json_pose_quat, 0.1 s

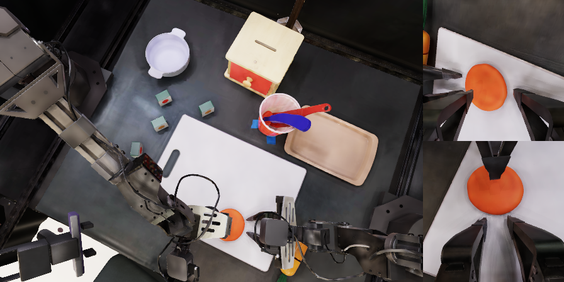R -122 -119 18, -26 69 -68, 94 35 0, 25. L -152 -43 30, 0 -50 -86, -28 83 -48, 51. Camera -118 -12 717, 21 10 -97, 42 -91 0
{"right": {"position": [-0.122, -0.119, 0.018], "rotation": [0.328, -0.522, -0.753, -0.229], "gripper": 0.025}, "left": {"position": [-0.152, -0.043, 0.030], "rotation": [0.037, 0.136, -0.956, 0.259], "gripper": 0.051}}

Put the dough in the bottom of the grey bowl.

{"right": {"position": [-0.122, -0.119, 0.014], "rotation": [0.328, -0.521, -0.753, -0.230], "gripper": 0.026}, "left": {"position": [-0.152, -0.042, 0.030], "rotation": [0.039, 0.141, -0.955, 0.258], "gripper": 0.053}}
